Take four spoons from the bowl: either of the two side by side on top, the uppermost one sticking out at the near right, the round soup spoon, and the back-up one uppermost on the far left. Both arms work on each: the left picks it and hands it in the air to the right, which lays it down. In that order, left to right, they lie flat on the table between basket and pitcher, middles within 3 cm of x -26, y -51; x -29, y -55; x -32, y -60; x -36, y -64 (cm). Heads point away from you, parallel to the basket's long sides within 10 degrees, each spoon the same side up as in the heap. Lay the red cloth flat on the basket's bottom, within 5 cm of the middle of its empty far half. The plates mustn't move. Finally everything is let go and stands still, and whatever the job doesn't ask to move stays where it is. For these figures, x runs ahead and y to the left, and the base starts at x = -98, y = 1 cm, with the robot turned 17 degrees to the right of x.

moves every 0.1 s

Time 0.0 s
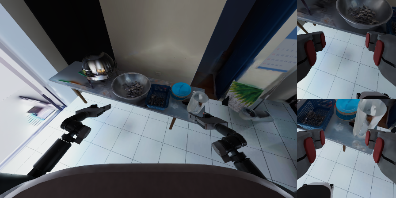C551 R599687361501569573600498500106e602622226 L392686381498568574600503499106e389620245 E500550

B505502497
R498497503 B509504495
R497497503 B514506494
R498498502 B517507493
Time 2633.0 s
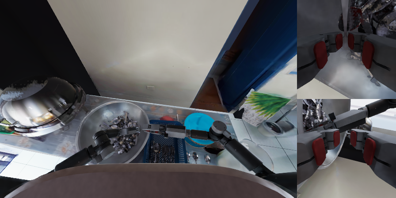C550 R492666321404519520479403491033e610622249 L474715339536583542407537507021e403625246 E500550

hold
hold
R500500500500500500507
hold
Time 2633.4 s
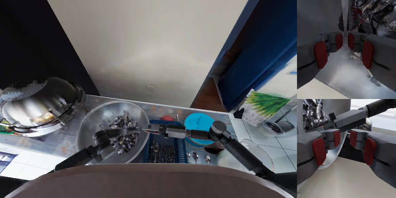C550 R492666321404519520479403491031e610622250 L474715339536583542407537507021e403625246 E500550

hold
R500500500500500500506
hold
hold
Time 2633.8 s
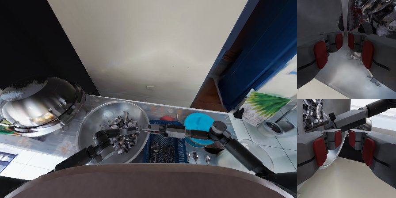C550 R492666321404519520479403491024e610622250 L474715339536583542407537507021e403625246 E500550

R500500500500500500505
hold
hold
hold
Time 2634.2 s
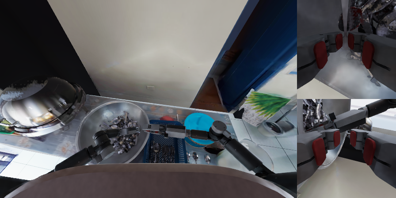C550 R492666321404519520479403491032e610622250 L474715339536583542407537507021e403625246 E500550

hold
hold
hold
R500500500500500500505
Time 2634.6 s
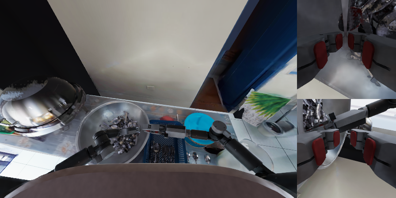C550 R492666321404519520479403491031e610622250 L474715339536583542407537507021e403625246 E500550

hold
hold
hold
hold
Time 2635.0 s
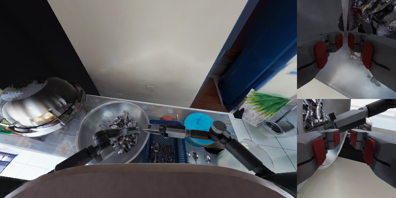C550 R492666321404519520479403491028e610622250 L474715339536583542407537507021e403625246 E500550

hold
R501500500500500500505
hold
hold
